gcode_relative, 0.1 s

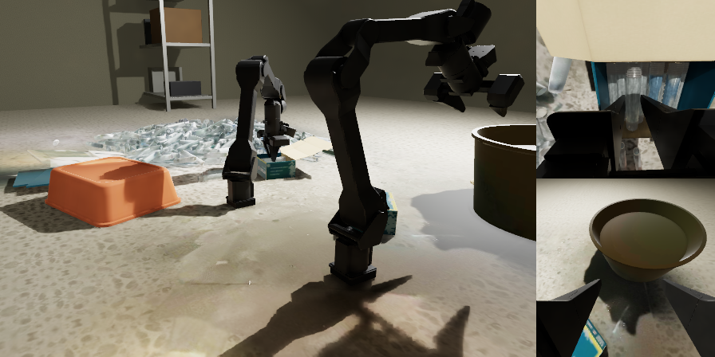R 351 -222 289, 76 1 -65, 2 -100 0, 86. L 259 481 54, 0 0 -100, -20 -98 0, 21. Camera -483 -732 389, 49 82 -28, 86 -51 0

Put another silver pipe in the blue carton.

T2 G91 G1 X0.0 Y0.0 Z0.0 A0.0 B0.0 C0.2 S27.8
